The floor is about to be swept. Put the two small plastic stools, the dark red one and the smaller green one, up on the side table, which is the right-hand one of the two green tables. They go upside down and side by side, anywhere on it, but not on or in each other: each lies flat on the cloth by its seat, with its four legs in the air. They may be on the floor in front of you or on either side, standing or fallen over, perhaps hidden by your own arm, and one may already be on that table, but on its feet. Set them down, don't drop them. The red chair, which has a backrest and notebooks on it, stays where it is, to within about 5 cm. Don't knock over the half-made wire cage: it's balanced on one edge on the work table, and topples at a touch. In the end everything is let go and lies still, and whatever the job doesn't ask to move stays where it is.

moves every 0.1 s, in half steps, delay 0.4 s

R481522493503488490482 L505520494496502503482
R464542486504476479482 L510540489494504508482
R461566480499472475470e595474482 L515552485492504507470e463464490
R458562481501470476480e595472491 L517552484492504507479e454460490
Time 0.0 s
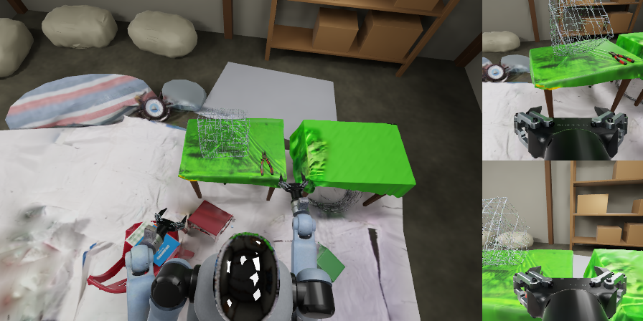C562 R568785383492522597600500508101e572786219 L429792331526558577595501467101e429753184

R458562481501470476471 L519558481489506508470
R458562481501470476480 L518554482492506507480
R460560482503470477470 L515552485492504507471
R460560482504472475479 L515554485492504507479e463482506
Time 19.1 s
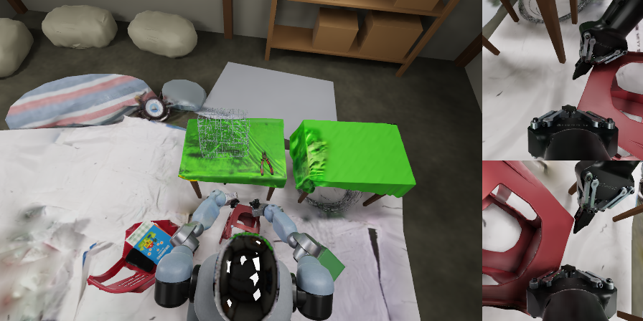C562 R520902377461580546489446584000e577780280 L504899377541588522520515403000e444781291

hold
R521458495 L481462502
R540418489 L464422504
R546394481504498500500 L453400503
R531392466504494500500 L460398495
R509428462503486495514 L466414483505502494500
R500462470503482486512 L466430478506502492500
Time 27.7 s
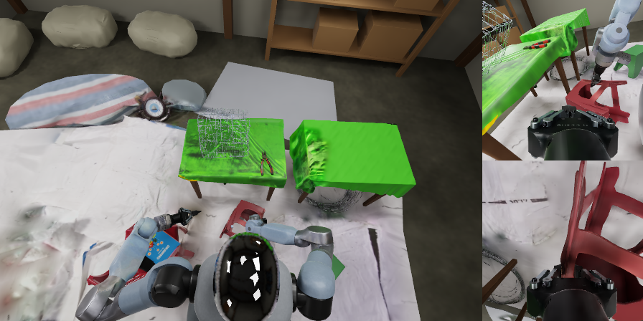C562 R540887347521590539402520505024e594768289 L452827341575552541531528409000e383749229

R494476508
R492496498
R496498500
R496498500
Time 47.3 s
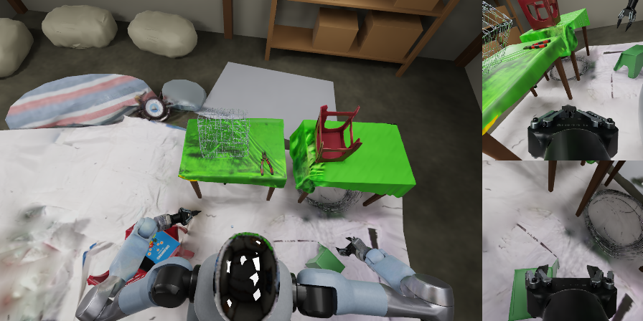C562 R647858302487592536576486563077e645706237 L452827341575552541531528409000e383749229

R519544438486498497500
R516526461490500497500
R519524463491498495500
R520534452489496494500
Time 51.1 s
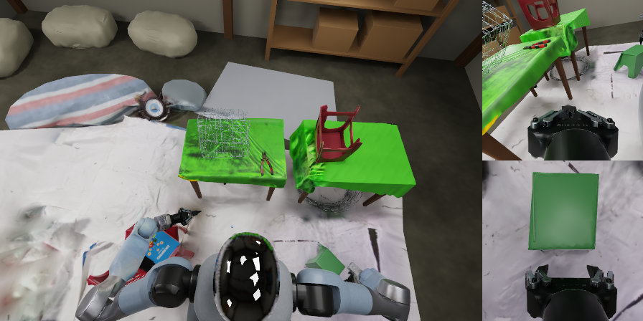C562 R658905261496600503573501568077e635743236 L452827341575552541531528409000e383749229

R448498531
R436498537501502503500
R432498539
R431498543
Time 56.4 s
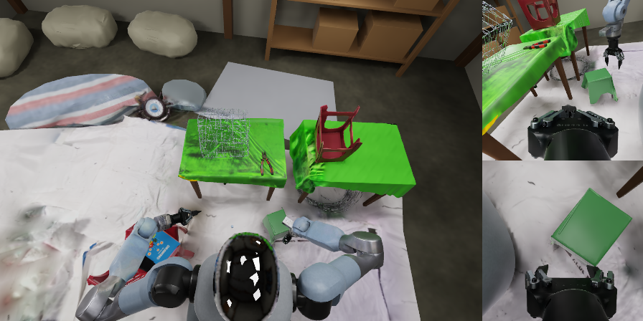C562 R578889321490600502552503585077e627744279 L452827341575552541531528409000e383749229

R535504550501464503500
R537504551502466501500
R534502551504466502500
R536502548504464502500
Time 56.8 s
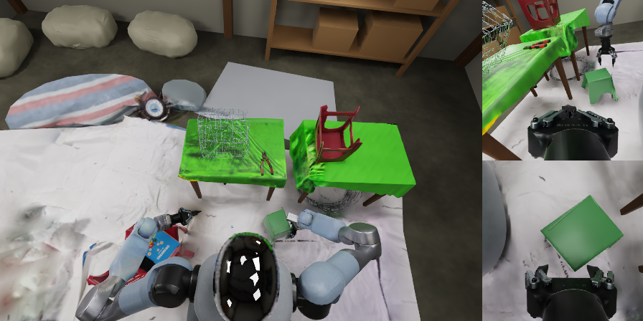C562 R582890330485599500527504596077e624741287 L452827341575552541531528409000e383749229

R529502531503480499500
R526502529502484501500
R520504526501476503500
R525502533503478499500
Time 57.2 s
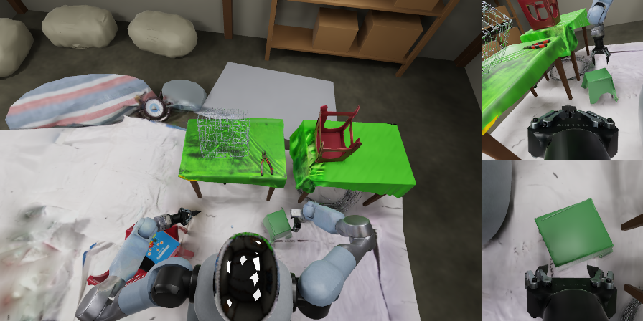C562 R587891340482598497499503600077e619741293 L452827341575552541531528409000e383749229

R518500521501490498500
R516500517500492500500
R512502515500488500500
R516502517501488498500
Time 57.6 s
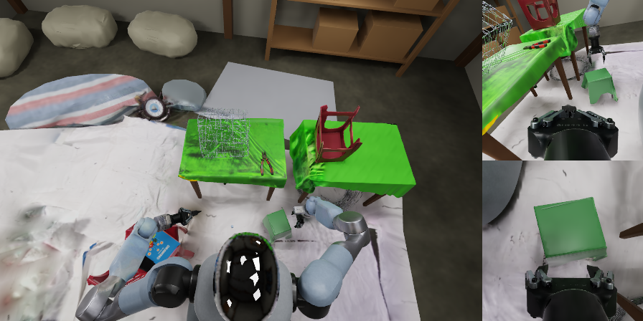C562 R590891344481598496486502599077e616742297 L452827341575552541531528409000e383749229

R513502514500490500500
R515500515502490501500
R517502515500490500500
R512502511500492500500
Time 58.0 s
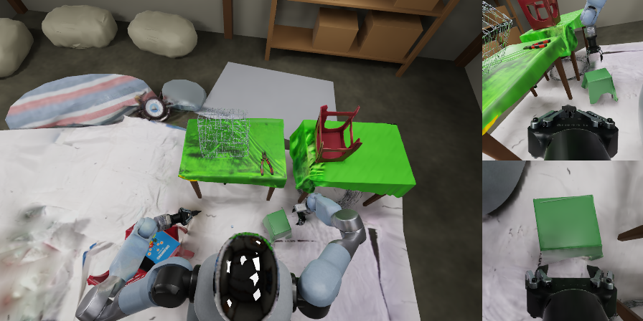C562 R591891347481598494478501598077e613743299 L452827341575552541531528409000e383749229

R508502506
R509502500
R505500498
R504500500
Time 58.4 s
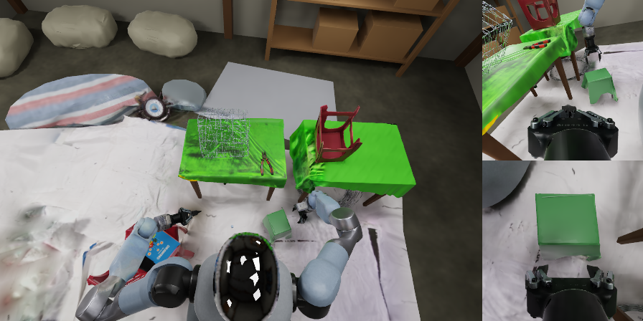C562 R592891349480598493472501596077e611744300 L452827341575552541531528409000e383749229

R504500500
R504500500
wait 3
R498526499
R492550498500498500500
R486564493
R488566496
R485560494
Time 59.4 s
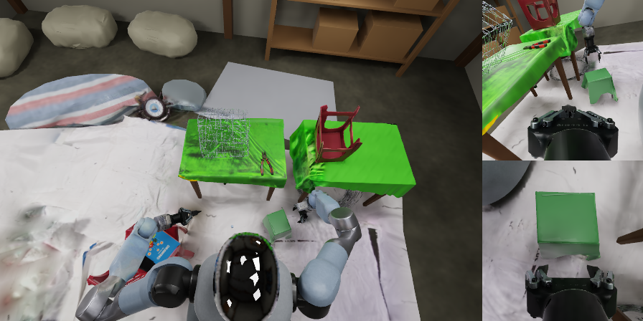C562 R593894349480598493471501596077e606749300 L452827341575552541531528409000e383749229

R475554492
R463530492
R461510493
R454498492500502500500 L523518487494500503500
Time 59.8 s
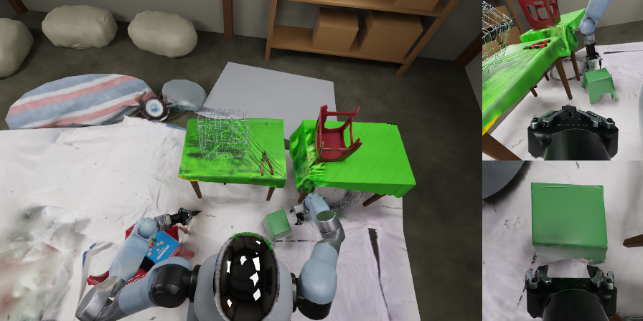C562 R589906348480598493470501595077e597758300 L452827341575552541531528409000e383749229

R442498490 L544536476487498507500
R438500488 L552532473488498505500
R443500488498500504500 L554528474489498508500
R446498490 L557530473488496510500
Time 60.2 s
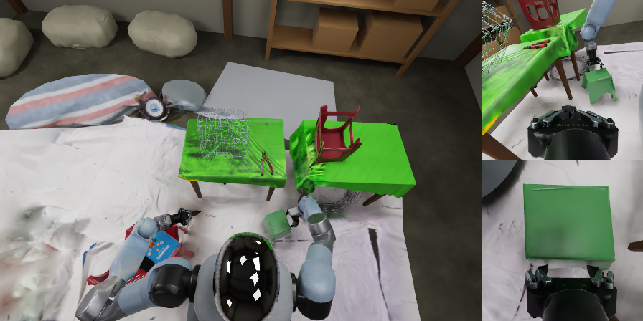C562 R584910347482598494472501596077e591762300 L453829340574554540530526408000e384750229

R447498493501502503500e509500496 L559522474490498506500
R446498492e508502493 L558522471491498509500
R443500488 L558526471491496513500
R446500488498502504500 L559522472491496509500
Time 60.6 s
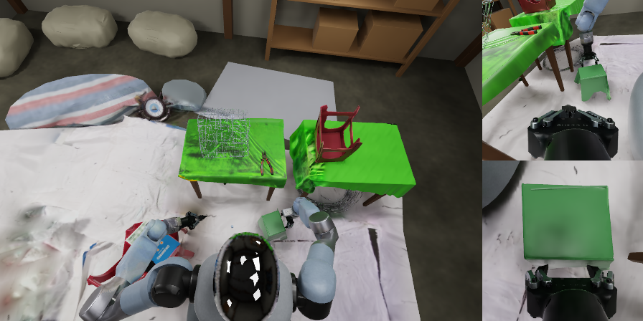C562 R574910345482598493472502596077e593760300 L463837334568563537531520407000e386752228

R443500488 L552530477494496508500
R438500488 L547544479494496511500
R442498490501502503500 L542538479495498506500
R450498492 L536542483497498505500
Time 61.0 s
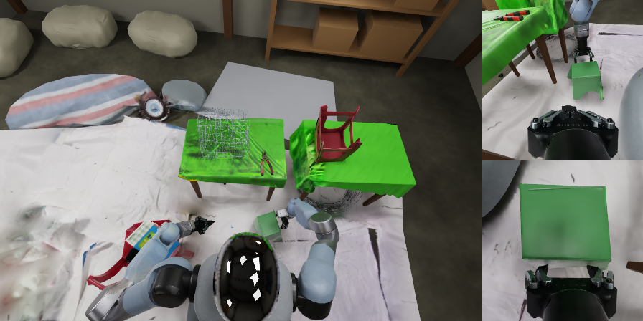C562 R565910344482598494474501597078e594760300 L474844328561572533533515407000e390757227

R461498493 L526558484497496510500
R469498495 L526558480496498507500
R488496489508500506500 L528556485497500505500
R508496484517500511500 L528562485498500508500
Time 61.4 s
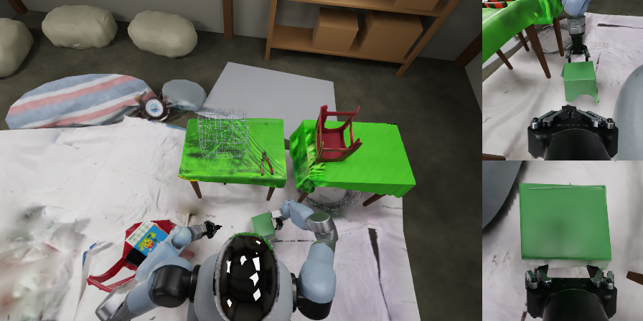C562 R558910342481598494475501597078e594760300 L480851325556576533534515407000e394762227

R525498477515500510500 L527556482499500506500
R516498470515498510460 L531556480499500506500
R503496472519496512460 L535560480498502508500e543530500
R505498469516498513460 L538550479499502506500
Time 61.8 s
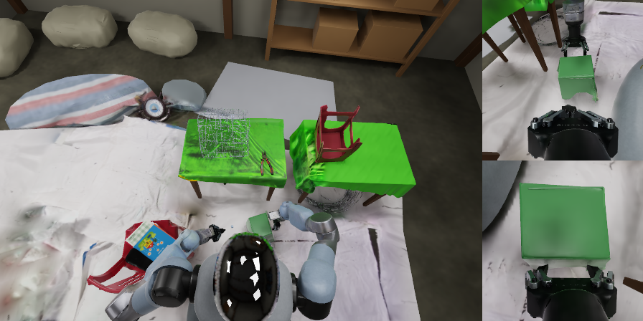C562 R557909342478598502476493597078e597759298 L485863322551580532534516407000e400768228

R503500468516500513460e535504458 L538548479499504506500
R501498471517498511463 L541548478501506507500
R500498470515500510477 L541544481502504505500
R495498484508500506495 L525526486
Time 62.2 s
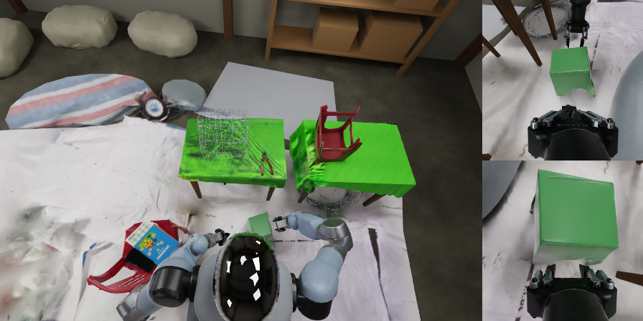C562 R562909338471595514476479595036e608757291 L492874318547582531532517407000e407774228

R495500484506498505500 L519520490500502504500
R496496491509498505500 L520520492502504505500
R502500483507500504500 L528518490
R500500487506500505500 L520516492501502503500
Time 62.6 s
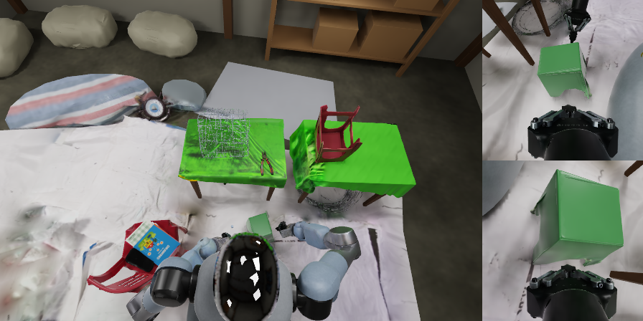C562 R563908334465591524477466591000e613758285 L499882314545584531528520406000e414778229

R497500487 L516514495
R503500490504500502500 L514510494502502501500
R500498496 L511510497
R498500490503500504500 L511510497499502502500
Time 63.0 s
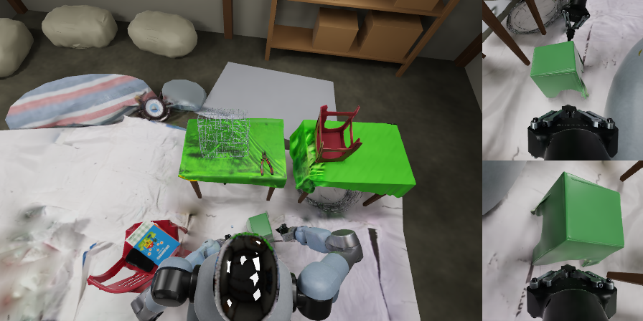C562 R563908332463588529477461589000e614758283 L502885313543585531526521406000e416779229

R497500494 L511508497
R502502492504500502500 L511508497502502501500e518506491
L509506496e517504489
R501500494 L504504493
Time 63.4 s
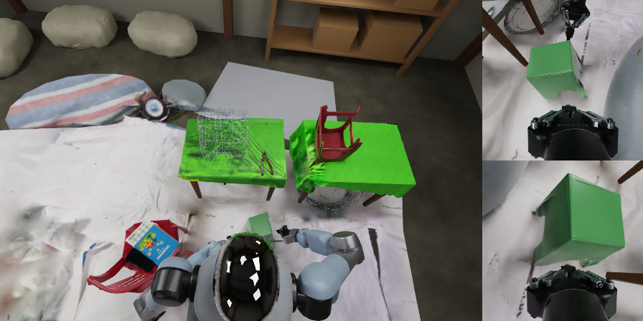C562 R563908331461587531478458588000e615758281 L504887312543585531524522405000e418780229

hold
hold
hold
hold
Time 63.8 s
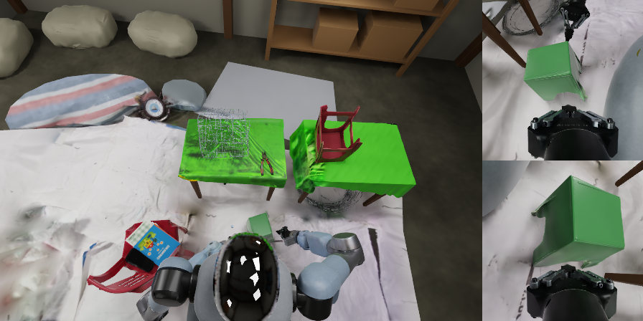C562 R564908330461586533478457587000e615759280 L506888311543585531523523405000e420781229

hold
hold
hold
hold
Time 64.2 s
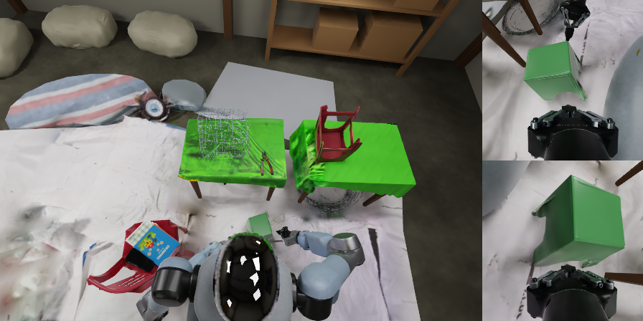C562 R564908330461586533478457587000e615759280 L506888311543585531523523405000e421781229

R498504499 L515524510492500498500
R497508496 L529548517484500496500
R496512495 L532558530484500496500
R495512497 L529560526483500498500
R495512497 L529560522488500498500
R496510498 L528552519494500499500
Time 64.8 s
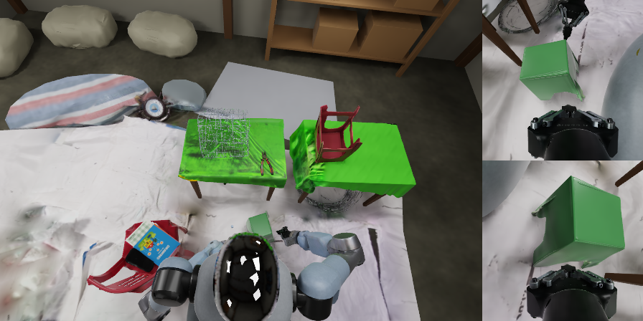C562 R564908330461586533478457587000e615759280 L509893312544586526524516404000e424783233

R496508498 L518540509
R496506498 L514532507e511506540
R496506498 L513528509e508504540
R496504498 L510526507
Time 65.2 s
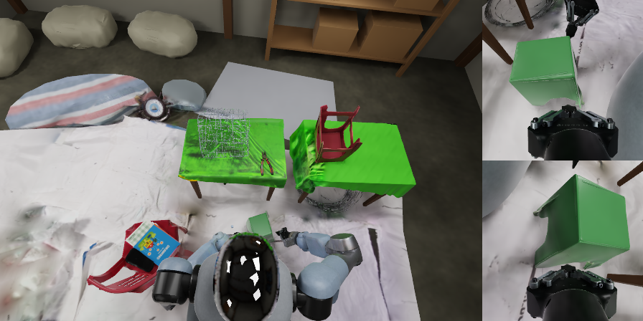C562 R563910329461586533478457587000e613761280 L516904316546587518524508403000e433788243

R497504501 L510522507
R497504501 L512516504
R497502501 L506512505
L503508504e495498522
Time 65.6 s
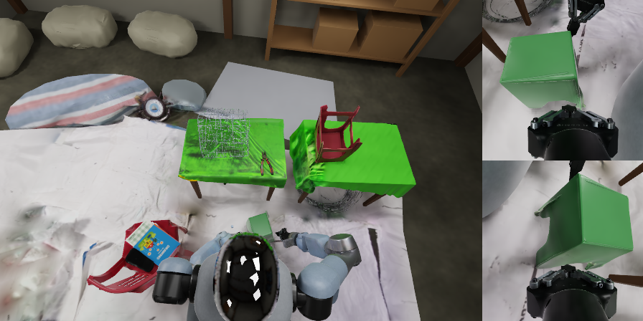C562 R562911328461586533478457587000e613761280 L518910318545587518524507403000e437789249

R493500501 L506502505e492498525
R487500500 L506502505
R485500499 L508500506
R481500497 L511500506
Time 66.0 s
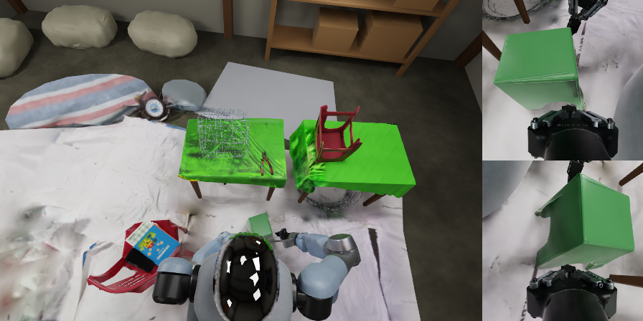C562 R562912328461586533478457587000e612762280 L521912318546587518524507403000e439790252

R488500498 L508498506
R492500498 L503500504e496498512
Le494498511
L496500503
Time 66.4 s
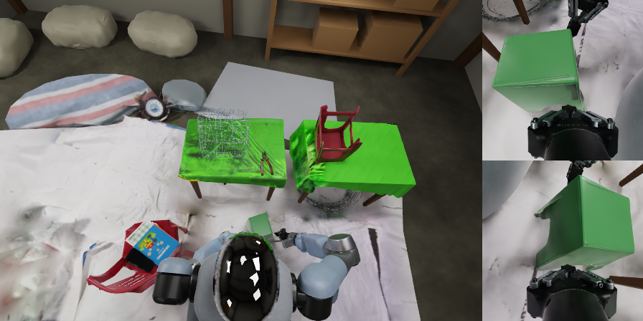C562 R560912328461586533478457587000e612762280 L523912319546587517524507403000e439790255

L494500503
L495500504
L498500504
hold
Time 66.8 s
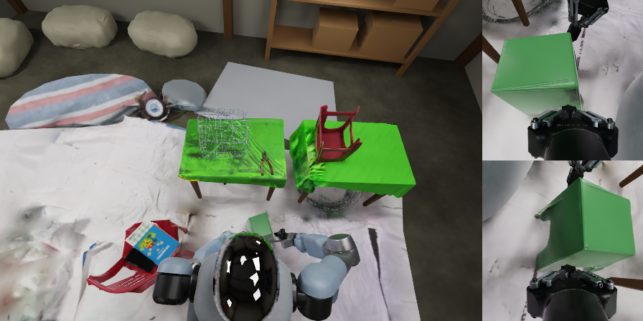C562 R560912328461586533478457587000e612762280 L523912319546587517524507403000e439790256

hold
hold
hold
R494500499 L506500501
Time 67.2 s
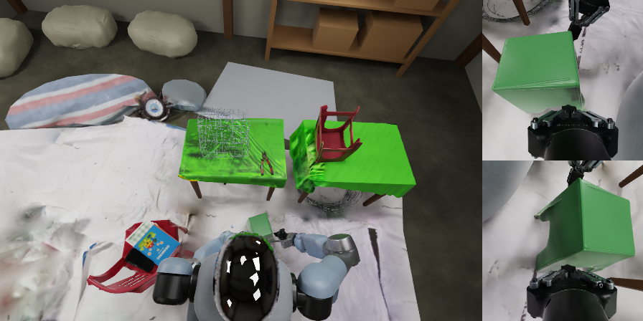C562 R560912328461586533478457587000e612762280 L523912319546587518524507403000e439790256

R484500496 L516500504
R478500495 L522500505
R479500493 L525498504
R479498493 L517498502e504500518
R474498493 L519496503e502500517
R469498491 L521494504
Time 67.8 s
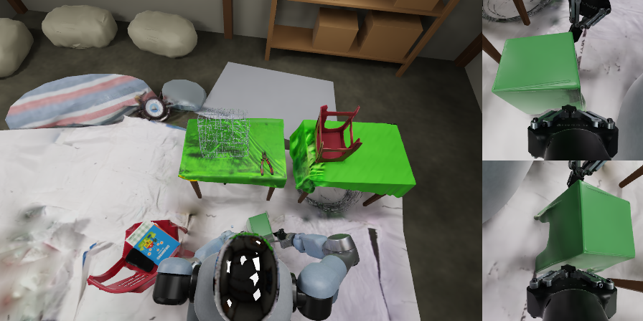C562 R558912328461586533478457587000e611762280 L525913320545587518524507403000e440790257

R467498490 L522492505
R460480499494498503500 L518474514496500495500
R451464508489498503500 L513456523492500494500
R445450519488498505500 L515444537491500491500
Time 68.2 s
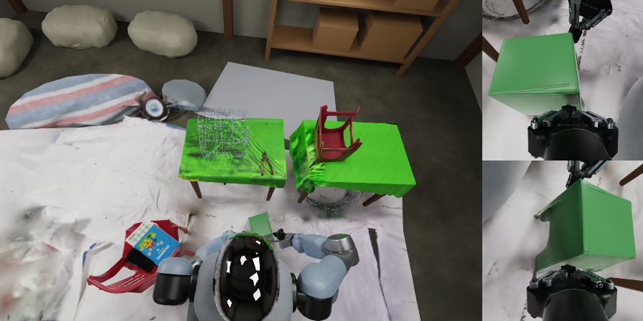C562 R558912328463587534478456587000e612762280 L525914320544588517524507403000e440789259

R446448522487498503500 L518440539489502490500
R442450520485496503500 L517440540488502489500
R437452521482496504500 L516440542488500489500
R441452523483496502500 L520440544486500488500
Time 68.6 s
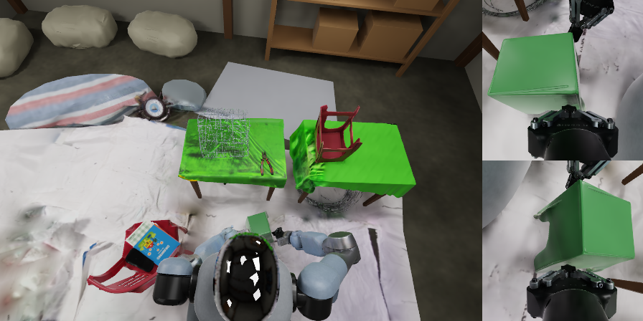C562 R556908330465589529478463590000e613759283 L522910321544589512524501403000e438789261

R436452523483496502500 L518442543485500490500e489486555
R436458519482496504500e484492527 L516448542485500490500e495484558
R435464513481496506500e477498527 L518456534485502490500
R437474508479496505500 L528466524483502489500
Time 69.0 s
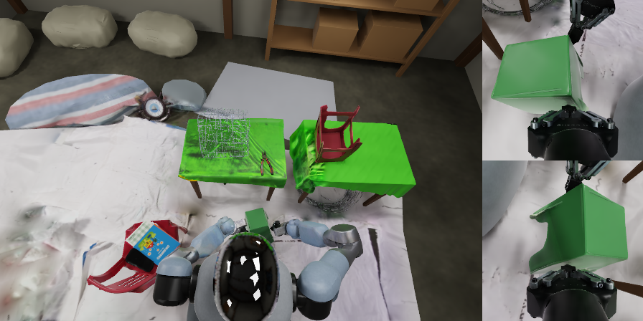C562 R553900335469593518477475594000e613754289 L520902326547588500524488404000e434787269

R442480508480496503500 L530472520484500487500
R448484505490498506500 L538476513490500488500
R450486501490498506500 L539474511490502488500
R453486496482496504500 L542472510484502487500
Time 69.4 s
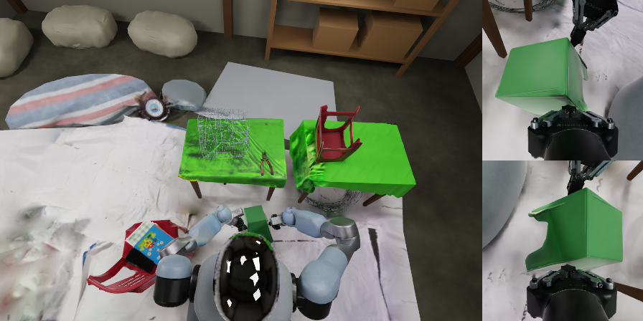C562 R549895339472596504477489597000e611752294 L516897332548587489525475406000e433784278

R452486502488496505500 L539474516490500488500
R453486503487498507500 L539474516490500488500
R454488498481498506500 L538472509485502485500e528484546
R453488505490496506500 L538474513492500489500e521486538
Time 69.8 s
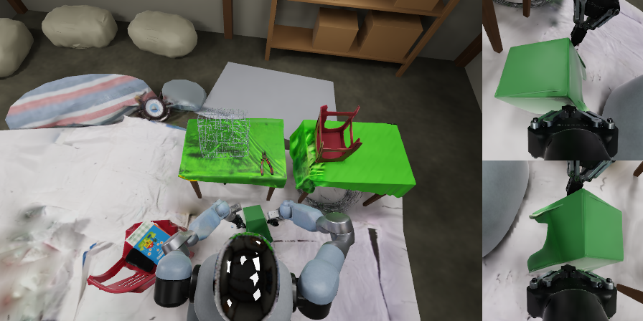C562 R548894340475597494477500597000e606752299 L515896333551584480524464410000e436783284

R454490501498496508500 L539478511499502493500
R457492491498498508500 L544478502500502491500
R457492491498498508500 L543478504500502491500
R454492492498496508500 L543478504502500492500
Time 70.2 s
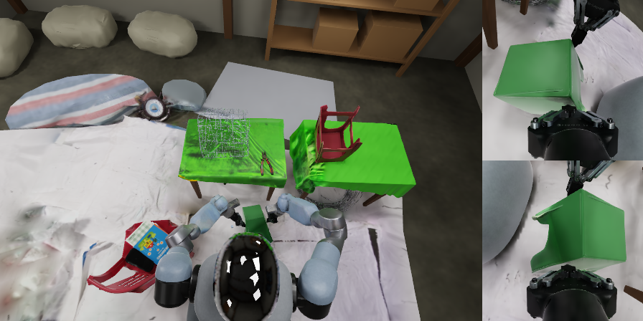C562 R547893342476596487478508597000e601752302 L515895335553581474524457413000e439781290

R454492492498496508500 L544478502503500490500
R457492491500498509500 L544478502501502489500
R455492490500498509500 L543478504501502489500
R456492489498496508500 L543476504502500492500
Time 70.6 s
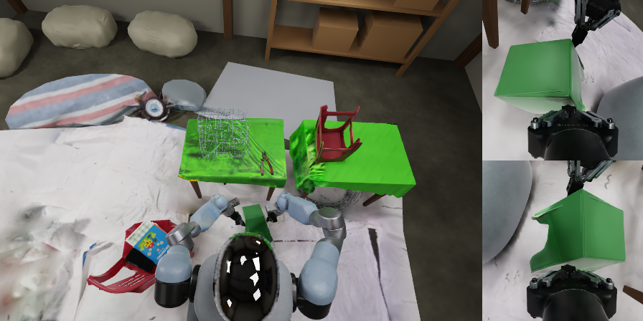C562 R547893342476596486478508597000e600752303 L515895335552581474524456413000e439780292

R458492490498496508500 L546476503502500492500
R458492490498496508500 L546476503501502489500
R456492489498496508500 L543476504501502489500
R455492490498496508500 L542476506500502491500
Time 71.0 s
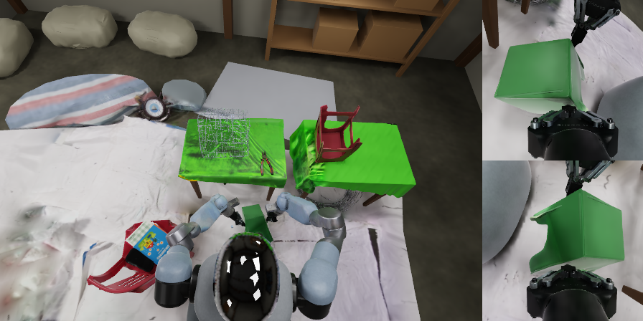C562 R547893342476596487478508597000e600752303 L515896335552581474524456413000e439780291

R457492491498496508500 L544476507500502491500
R458492490498496508500 L545476505502500492500
R458492490498498508500 L546478503503500490500
R458492490498498508500 L546478503503502490500
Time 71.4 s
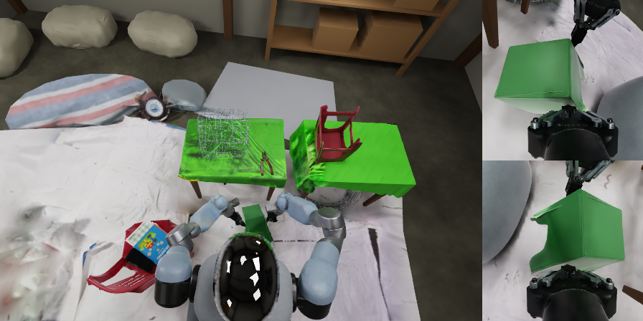C562 R547893342476596487478508597000e600752303 L514896335553581473524456413000e439780291

R455492490500496509500 L545476505501502489500
R455492490500496509500 L542476506501502489500
R458492490497496510500 L543476504502500492500
R459492488498496508500 L545476505502500492500
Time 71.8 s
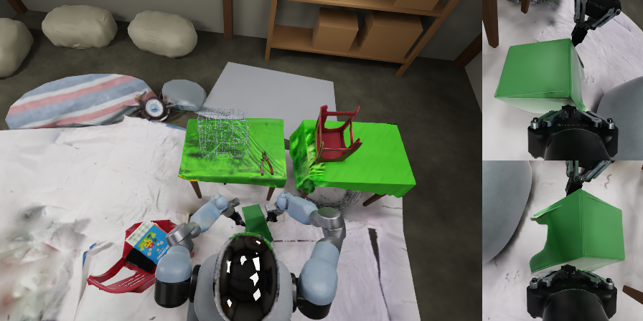C562 R547893342476596487478508597000e600752303 L515896334552581474524456413000e439780291

R458492490498498508500 L545476505501502489500
R456492489498498508500 L542476506501502489500
R456492489498496508500 L542476506502500492500
R456492489498496508500 L543478504502500492500
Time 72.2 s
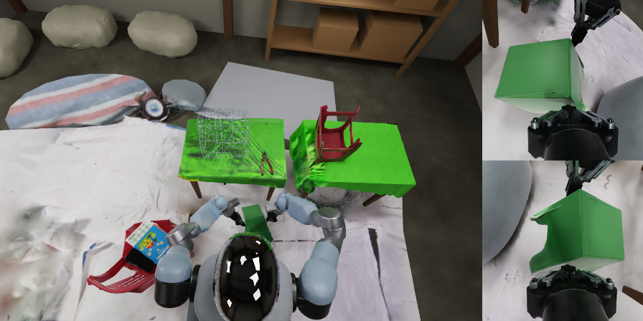C562 R547893342476596487478508597000e600752303 L515896334552581474524456413000e439780291

R456492489498496508500 L545476505501502489500
R456492489498496508500 L543476504501502489500
R456492489498496508500 L543478504500502491500
R456492489498496508500 L545476505502500492500
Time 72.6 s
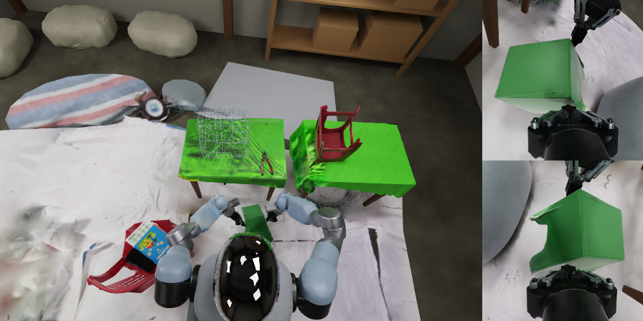C562 R547893342476596487478508597000e600752303 L515896335552581474524456413000e439780291

R456492489498496508500 L543476504502500492500
R456492489500496509500 L543476504503502490500
R456492489500496509500 L543478504501502489500
R456492489498496508500 L543478504501502489500
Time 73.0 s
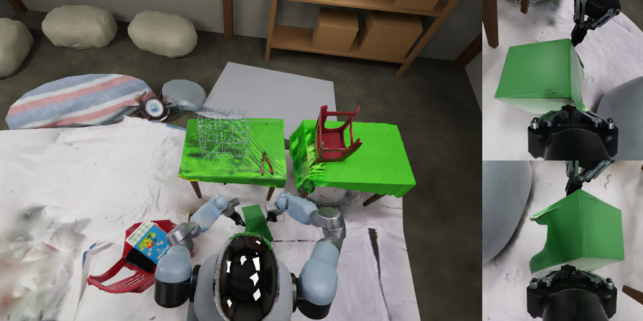C562 R547893342476596487478508597000e600752303 L515896335552581473524456413000e439780291

R457494487498496508500 L543476504500500491500
R458494490498496508500 L545476505502500492500
R458492490498498508500 L545476505503502490500
R458494490498498508500 L545476505503502490500
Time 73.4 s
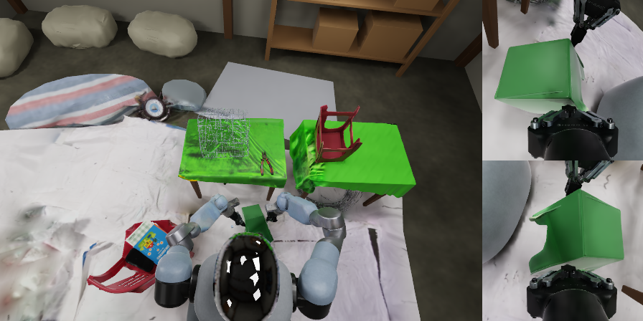C562 R547893342476596487478508597000e600752303 L515896334553581474524456413000e439780291

R456494489498496508500 L542476506503502490500
R456494489497496510500 L543476504501502489500
R453498503508496511500 L540482518511500492500
R451504515519496512500 L537488533521500495500
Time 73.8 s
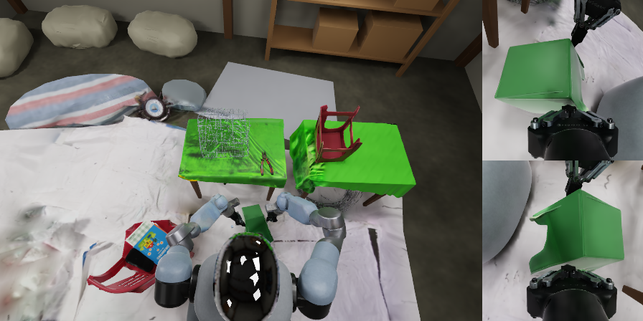C562 R547893342476596487478508597000e600752303 L515896334553581474524456413000e439780291

R451500513520494513500 L535482536524502497500
R451494508518494514500 L535474536525502495500
R448492509520494513500 L539472538527500496500
R445494510520494513500 L538474535527500496500
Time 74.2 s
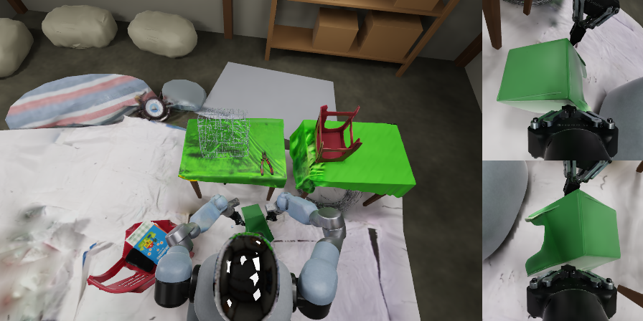C562 R546894348474597496477498597000e601752302 L514897338551584481525464410000e437781289

R444496507518494514500 L539476534525502495500
R443496506518492514500 L538476535525502495500e492500494
R444496505520492513500 L539474538525502495500e494500495
R445494503520492513500 L538472535525504495500
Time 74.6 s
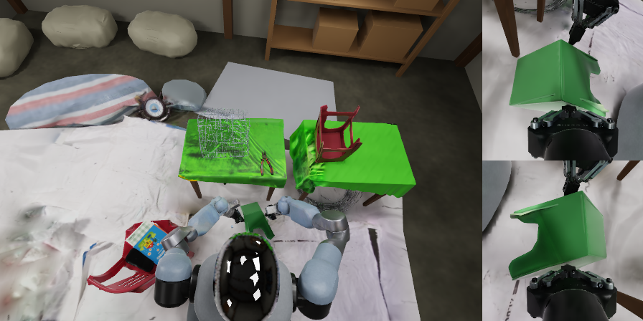C562 R544894355471595513477480595000e604753299 L512897345548588496527481405000e433781286

R445496501518492514500 L540472536525504495500
R446496504518492514500 L540472536525502495500
R451494481504494509500 L545470512513502493500
R458492460490494506500 L552468486497504489500
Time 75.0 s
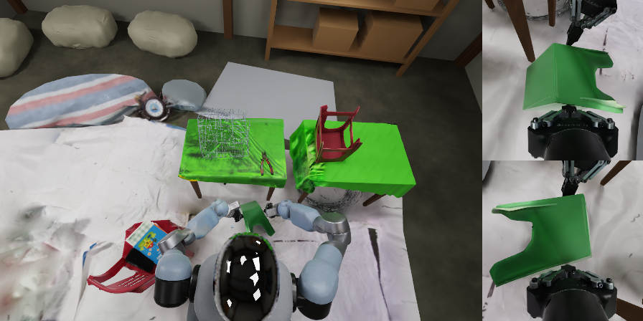C562 R542893361468591527476465591000e605754298 L511897351545589509527496404000e431782283

R461490448482494504500 L554466478489504487500
R461488446481496506500 L554464478489504487500
R460486448481496506500e506498497 L556464479489504487500
R461488444479496505500 L557468473485502485500
